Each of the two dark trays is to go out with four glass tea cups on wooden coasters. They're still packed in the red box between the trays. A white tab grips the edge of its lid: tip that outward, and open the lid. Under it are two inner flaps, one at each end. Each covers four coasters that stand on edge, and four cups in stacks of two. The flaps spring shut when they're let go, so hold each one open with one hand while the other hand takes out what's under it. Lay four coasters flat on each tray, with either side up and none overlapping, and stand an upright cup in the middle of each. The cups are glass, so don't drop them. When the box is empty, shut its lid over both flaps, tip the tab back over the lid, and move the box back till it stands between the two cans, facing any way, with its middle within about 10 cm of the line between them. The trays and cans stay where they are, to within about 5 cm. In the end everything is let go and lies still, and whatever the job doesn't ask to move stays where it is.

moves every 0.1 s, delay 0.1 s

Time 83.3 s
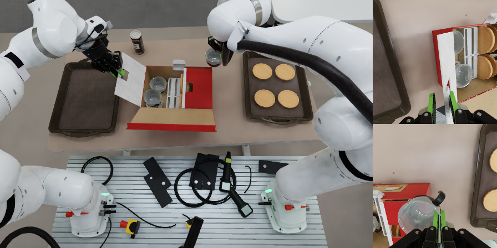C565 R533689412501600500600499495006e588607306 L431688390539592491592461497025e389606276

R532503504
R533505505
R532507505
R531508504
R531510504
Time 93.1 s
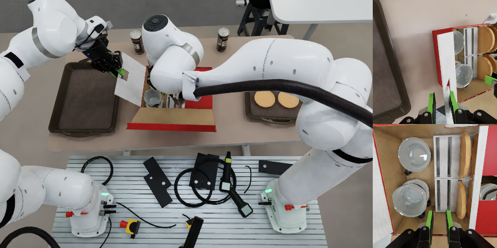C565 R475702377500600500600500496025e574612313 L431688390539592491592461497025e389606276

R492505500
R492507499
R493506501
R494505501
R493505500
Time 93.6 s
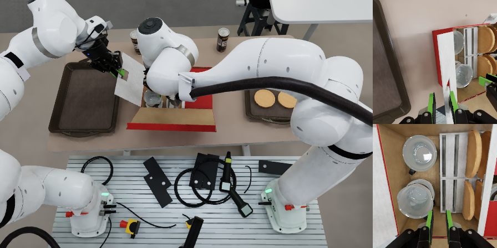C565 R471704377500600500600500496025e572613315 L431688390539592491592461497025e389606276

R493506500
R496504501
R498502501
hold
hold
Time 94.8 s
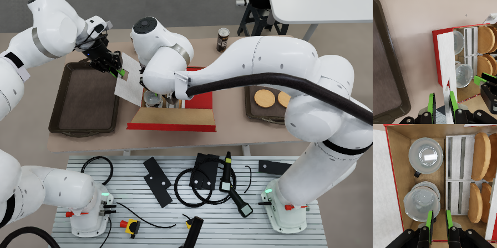C565 R468705379500600500600500495025e570615318 L431688390539592491592461497025e389606276

R497503503
hold
hold
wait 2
R501508500
R501517500
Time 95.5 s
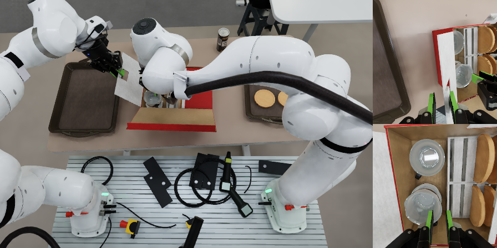C565 R468707379500600500600500495025e569616320 L431688390539592491592461497025e389606276

R500524500
R499523500
R499512500500501500476
R499504500500501500476
R499499501500500500479
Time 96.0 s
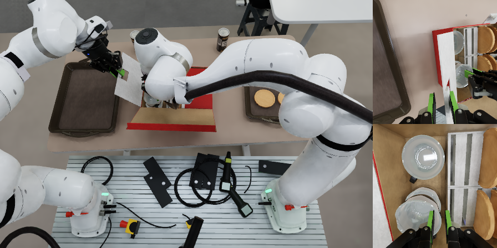C565 R468715379500600500600499495017e568617321 L431688390539592491592461497025e389606276

R500500500500500500489
R503483500500500500494
R505464499500500500494
R519449498500500500495
R530449496
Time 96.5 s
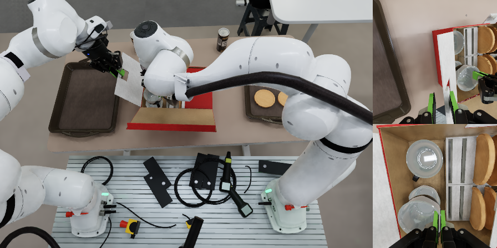C565 R469706379501600501600500494006e570615318 L431688390539592491592461497025e389606276

R536468498
R532480498
R532494499
R534499501
R536501501
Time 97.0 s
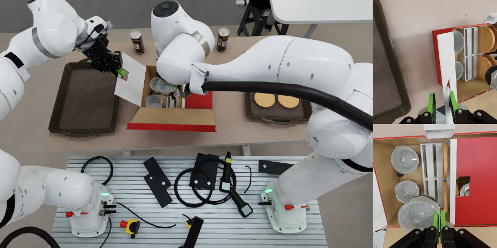C565 R486693379501600500600499494006e579609306 L431688390539592491592461497025e389606276

R534501501
R534500500
R535500501
R535501501
R534501501
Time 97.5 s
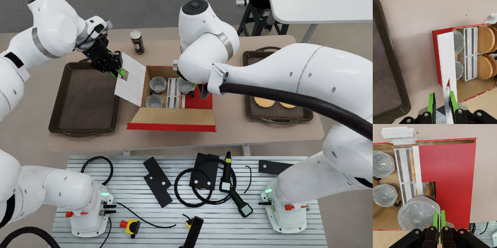C565 R505693381501600500600499494006e586606295 L431688390539592491592461497025e389606276

R534501501
R534501501
R535500501
R534500501
R534500501
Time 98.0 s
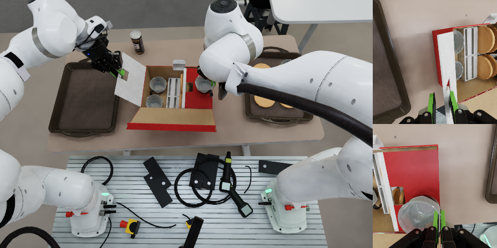C565 R523693382501600500600499494006e592606286 L431688390539592491592461497025e389606276

R534501501
R534502501
R534503502
R534504502
R535505502
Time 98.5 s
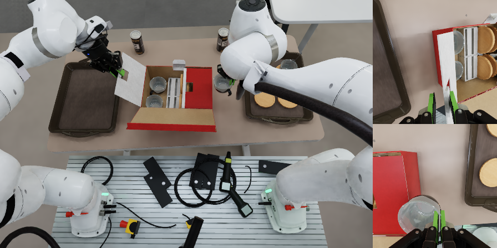C565 R541694383501600500600499494006e597606279 L431688390539592491592461497025e389606276

R535507501
R534508501
R533509502
R533509503
R534510502
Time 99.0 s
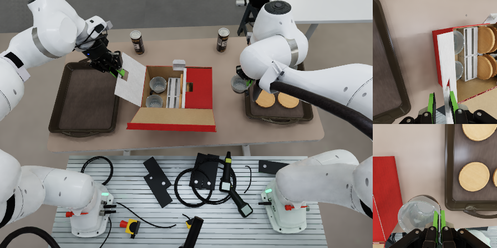C565 R558698385501600500600499494006e599607274 L431688390539592491592461497025e389606276

R534510502
R534509501
R534508502
R534509502
R534509502
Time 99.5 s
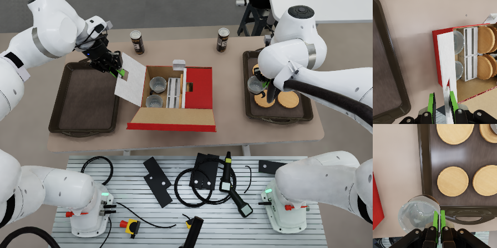C565 R576703386500600500600500494006e601608272 L431688390539592491592461497025e389606276

R533510502
R533509502
R534509502
R534509502
R534510503500501500495
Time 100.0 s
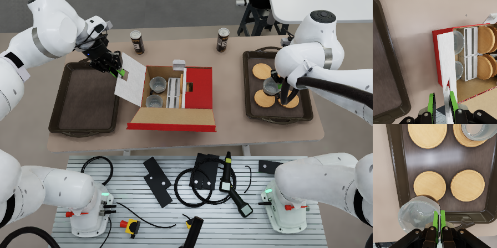C565 R593708387500600500600500494006e602608272 L431688390539592491592461497025e389606276

R534510503
R534510503
R532510503
R519507502
R515509502
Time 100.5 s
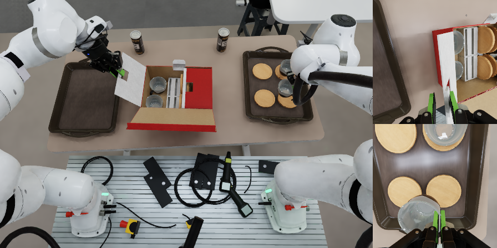C565 R610713388500600499600500493006e602607275 L431688390539592491592461497025e389606276

R514510502
R518513502
R512509502
R507507501
R506506500
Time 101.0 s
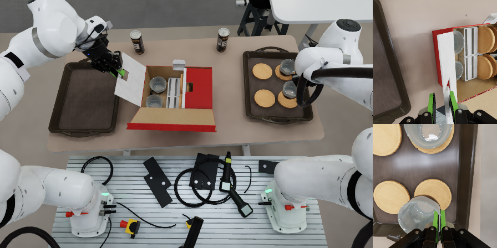C565 R616718389500600499600500493006e602607279 L431688390539592491592461497025e389606276

R507508501
R506507502
R505506501
R506506501
R506506501
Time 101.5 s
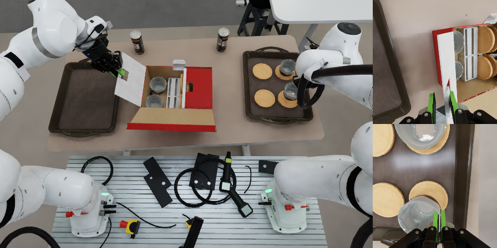C565 R619721389500600499600500493006e602606281 L431688390539592491592461497025e389606276

R504504501
R502501501
hold
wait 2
R499506500
R498513499
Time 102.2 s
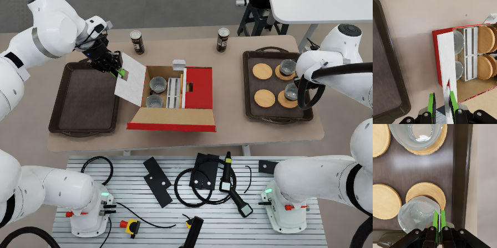C565 R620723389500600500600500493006e602606282 L431688390539592491592461497025e389606276

R499515499
R500511501
R500504501
R500503500
R500503500500499501519
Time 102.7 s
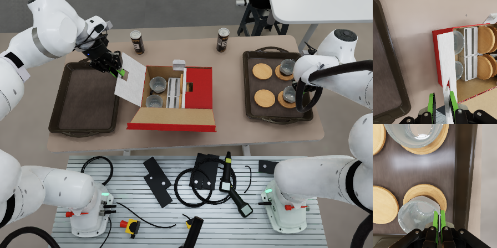C565 R619727389501600500600499494006e602606284 L431688390539592491592461497025e389606276

R500503500500499501519
R499484500500500500518
R497464501501500500508
R481454501
R467460500
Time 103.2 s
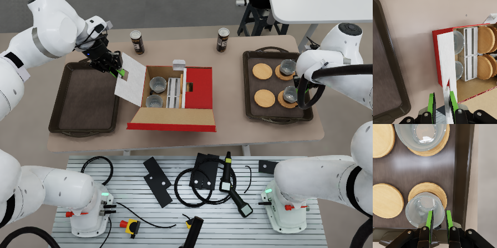C565 R618718389500600501600500494025e602606280 L431688390539592491592461497025e389606276

R453470504
R452470505
R460475503
R466481502
R469488503
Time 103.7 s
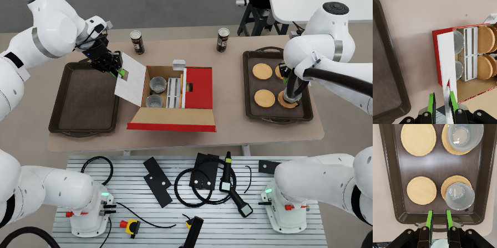C565 R597703391500600501600500495025e601608273 L431688390539592491592461497025e389606276

R467489503
R465493503
R465497504
R465500504
R465501504
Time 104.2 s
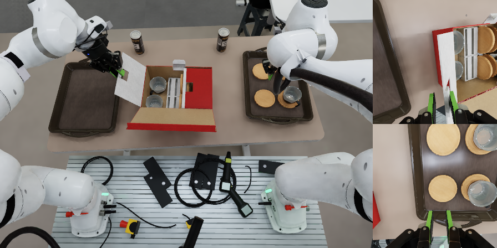C565 R580699392500600501600500495025e600607275 L431688390539592491592461497025e389606276

R465501504
R465502504
R464502505
R464501505
R464501505
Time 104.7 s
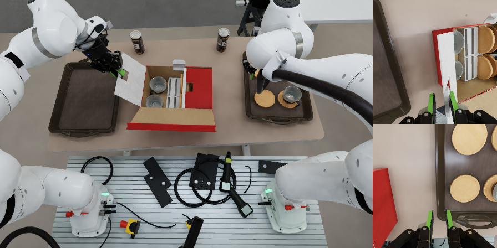C565 R562699393500600501600500495025e597606280 L431688390539592491592461497025e389606276

R465501504
R465502504
R464501504
R464502504
R464501504
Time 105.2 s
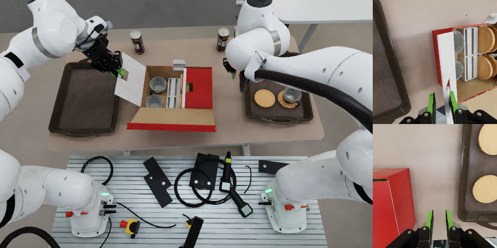C565 R544699394500600501600500495025e594606288 L431688390539592491592461497025e389606276

R465502504
R465501505
R465502505
R465502505
R465502504
